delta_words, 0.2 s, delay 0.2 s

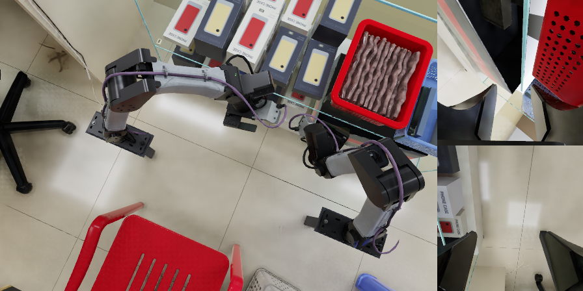R 70 945 271, 31 94 -11, -33 0 -95, 86. L 426 1022 215, 50 60 63, 27 -80 54, 43. Camera 975, 0 99 17, 100 0 0

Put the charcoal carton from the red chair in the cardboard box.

R right 0 tipaway 0 open 1 L right 5 down 10 near 12 tipnear 3 tipright 2 close 1
